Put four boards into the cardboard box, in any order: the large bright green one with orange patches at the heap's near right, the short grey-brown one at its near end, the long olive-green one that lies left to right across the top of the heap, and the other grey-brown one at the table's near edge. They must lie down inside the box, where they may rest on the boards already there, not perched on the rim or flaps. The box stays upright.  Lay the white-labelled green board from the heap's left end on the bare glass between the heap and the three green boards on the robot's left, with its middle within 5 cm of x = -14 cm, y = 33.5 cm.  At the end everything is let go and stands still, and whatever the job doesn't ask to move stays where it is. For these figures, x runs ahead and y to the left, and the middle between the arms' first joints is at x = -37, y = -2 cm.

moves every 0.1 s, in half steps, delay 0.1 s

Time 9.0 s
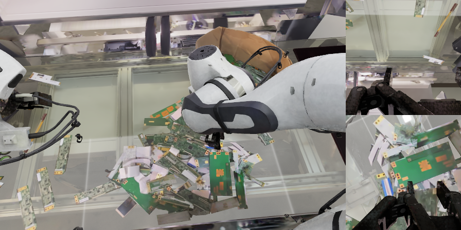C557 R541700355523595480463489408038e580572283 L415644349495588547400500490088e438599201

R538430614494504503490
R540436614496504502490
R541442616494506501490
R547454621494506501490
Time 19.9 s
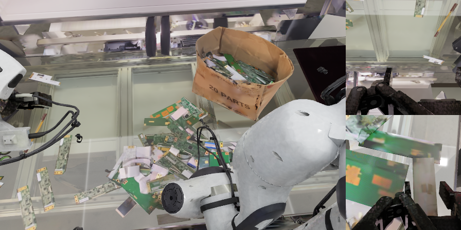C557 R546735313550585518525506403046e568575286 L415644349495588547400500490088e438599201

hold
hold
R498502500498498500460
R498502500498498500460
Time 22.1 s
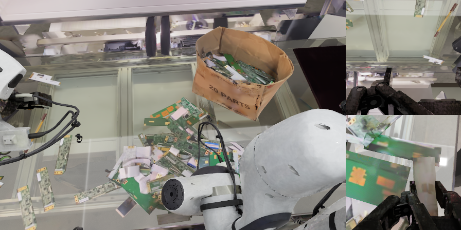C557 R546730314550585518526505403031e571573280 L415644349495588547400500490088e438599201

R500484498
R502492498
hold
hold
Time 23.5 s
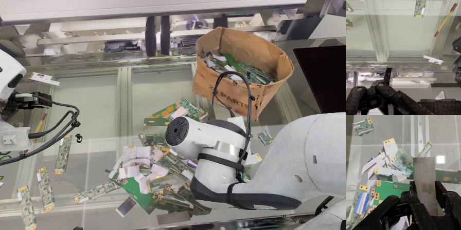C557 R550706338552585509509506401031e582572268 L415644349495588547400500490088e438599201

R517432614500518498490
R517434614498520498490
R517434616498518498490
R517434616498518500490
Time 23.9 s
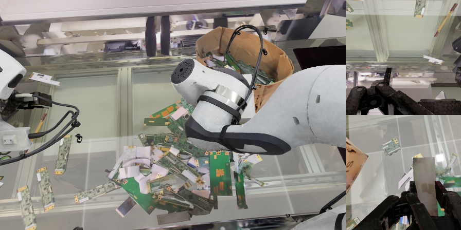C557 R555691362553585502494506400031e580572277 L415644349495588547400500490088e438599201

R519438618500518500490
R523446621500520498490
R522460627500520498490
R524466629498520498490
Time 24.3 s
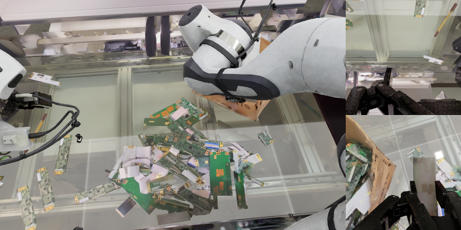C557 R559679386552585495480506402031e578575293 L415644349495588547400500490088e438599201

R528476631498518498490
R528484631498518498490
R528494633500520500490
R530496633500520500490
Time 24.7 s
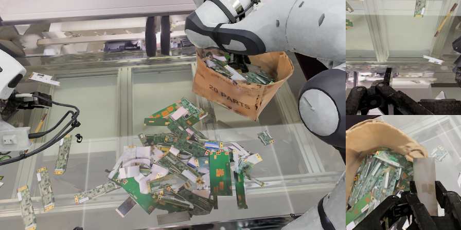C557 R566675413551585488466506406031e575584315 L415644349495588547400500490088e438599201

R528516629498520500490
R525534619498520498490
R513530574498512498490
R504558539
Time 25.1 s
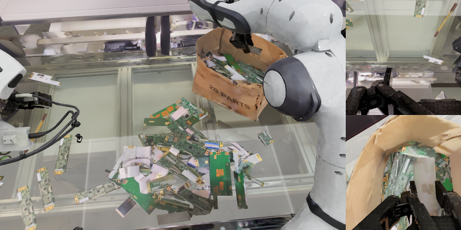C557 R572681438549585480454506412031e572604337 L415644349495588547400500490088e438599201

R500590520
R504634518
R507640513
R500594502
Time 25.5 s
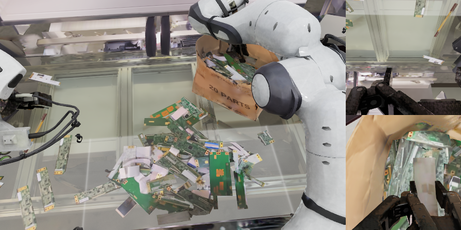C557 R573702442549585479453505412031e571615344 L415644349495588547400500490088e438599201

R498560500
R500540502
R502536502
R502518502
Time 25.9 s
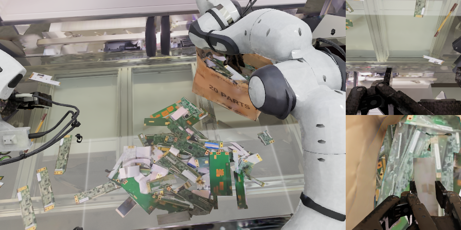C557 R572714442549585479453506412031e571619346 L415644349495588547400500490088e438599201

R502504502
R500498502502500500514
R500500502502500500514
R500502500500500500514
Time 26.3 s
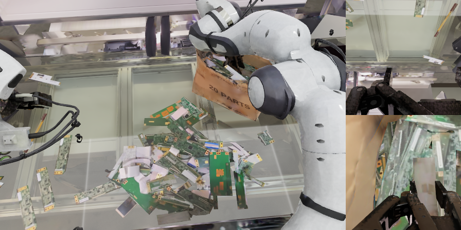C557 R572716442549585480453506412034e571619347 L415644349495588547400500490088e438599201

R502502500500500500508
hold
hold
hold
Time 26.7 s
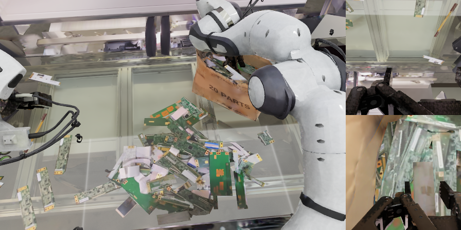C557 R572716442549585480453506412046e571619346 L415644349495588547400500490088e438599201

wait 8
R500474500
R500450500
R498406498
R496386496
R495370491
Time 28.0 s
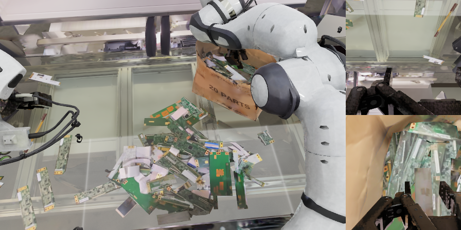C557 R573702443549585481454507412046e571614344 L415644349495588547400500490088e438599201

R493368489
R472398451500498500500
R450426415500492502500
R435470383502486502500
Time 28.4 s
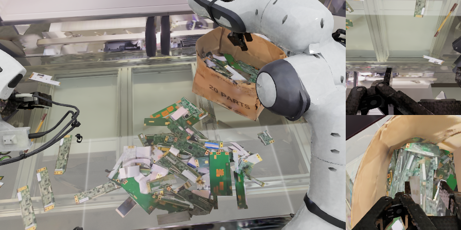C557 R567676434549585482456506410046e571602334 L415644349495588547400500490088e438599201

R435492379504486504500
R439514380504488504500
R437514382504488504500
R435512379503488506500
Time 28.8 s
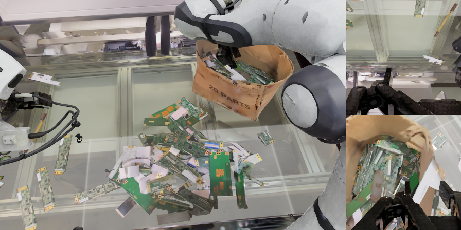C557 R555675413548587488464507407046e572585317 L415644349495588547400500490088e438599201

R437516380503488506500
R441528382504486504500
R441536384504486504500
R441542384504488504500
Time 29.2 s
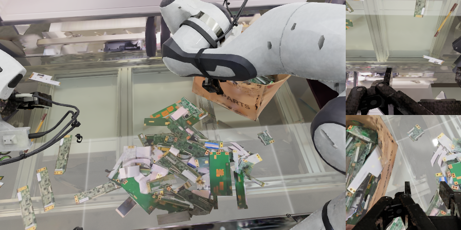C557 R541679388546589495474508404046e574577299 L415644349495588547400500490088e438599201

R444546386501488506500
R444550386501488506500
R442550386504488504500
R444550386504486504500
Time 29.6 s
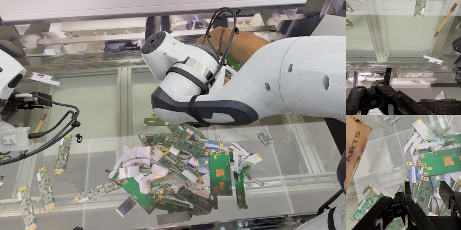C557 R529689364543590500484508402046e574574287 L415644349495588547400500490088e438599201

R442550386504488504500
R444550388503488506500
R444550388501488506500
R444548388502488504500
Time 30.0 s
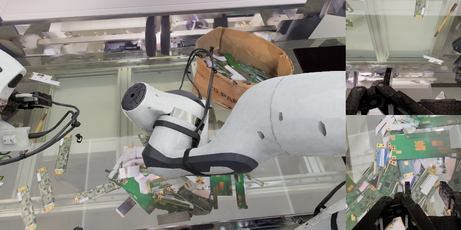C557 R516699340540591507494510401046e574573280 L415644349495588547400500490088e438599201

R444548390504488504500
R440552388504488504500
R444556388501488506500
R459570406502488504500
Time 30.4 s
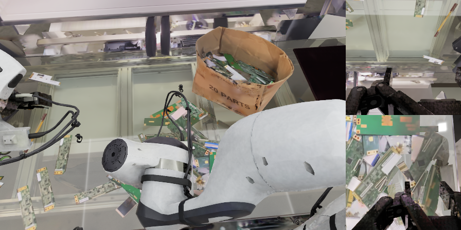C557 R504709316536593512504512401046e570574279 L415644349495588547400500490088e438599201

R469582423504488504500
R490580455502490502500
R500566480502494504500
R504530500
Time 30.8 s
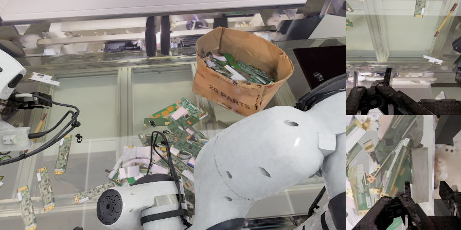C557 R500725302532593516512513402046e561577285 L415644349495588547400500490088e438599201

R500510500
R498496500
hold
hold
